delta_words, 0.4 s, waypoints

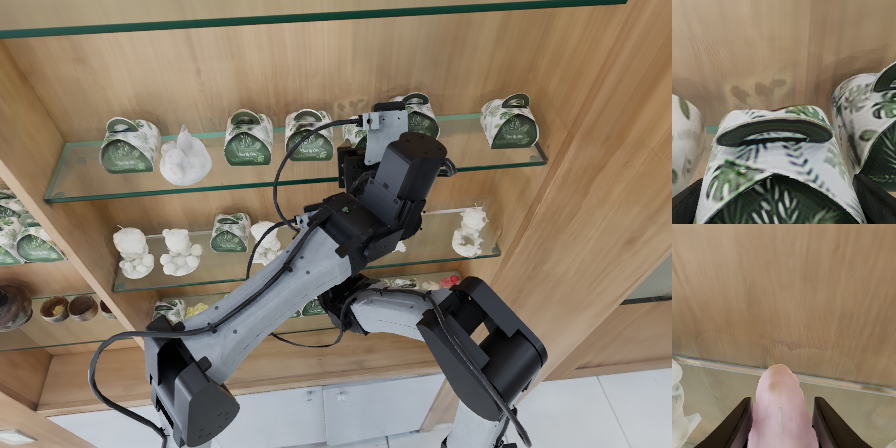R -57 704 544, -28 31 91, 96 -1 30, 29. L 53 463 527, -12 19 97, 99 -1 12, 70. Camera 761, 0 78 62, 100 0 0

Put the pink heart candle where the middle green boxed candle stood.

R down 7 away 1 tipaway 0 close 2 L left 6 near 3 tipnear 1 tipleft 1 close 2
